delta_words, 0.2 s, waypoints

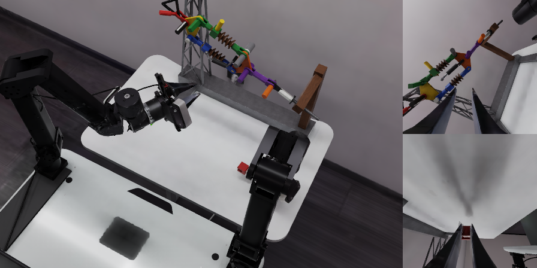R 167 1179 676, -33 89 31, -60 6 -80, 14. L -16 935 795, 87 -8 49, 27 90 -34, 29. Camera 1233, 0 82 57, 100 0 0

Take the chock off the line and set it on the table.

R left 12 down 12 away 2 tipnear 2 cw 2 tipleft 4 close 14 L right 0 tipaway 0 open 2
